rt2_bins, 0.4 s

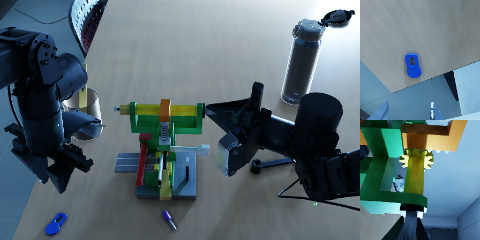R 469 -78 167, 48 88 -1, 2 0 100, 10. L 346 193 102, -11 6 -99, -49 -87 0, 38. Camera -58 -41 600, 75 3 -65, 5 -100 0

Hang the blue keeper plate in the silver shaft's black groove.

0 128 128 128 128 128 128 255 124 128 114 131 137 146 140
